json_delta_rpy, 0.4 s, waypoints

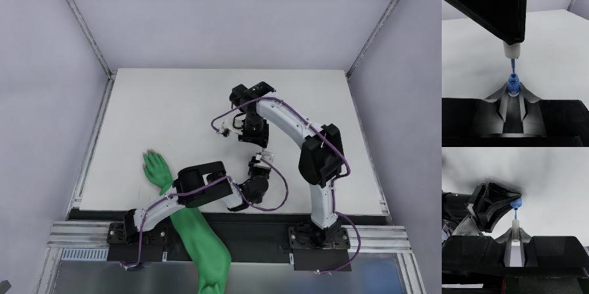R 301 -118 125, -3 -5 -100, 100 -7 -3, 15. L 298 -124 26, 98 -20 -3, -20 -98 -3, 21. Camera -176 12 933, 49 2 -87, 2 -100 -1

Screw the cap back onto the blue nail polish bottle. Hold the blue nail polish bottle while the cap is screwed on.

{"right": {"position": {"x": -0.8, "y": 1.8, "z": 4.9}, "rotation": {"roll": -1.2, "pitch": -0.9, "yaw": -0.4}, "grip": 0.00}, "left": {"position": {"x": -0.9, "y": -0.6, "z": -0.4}, "rotation": {"roll": 0.2, "pitch": 0.0, "yaw": 0.0}, "grip": 0.00}}
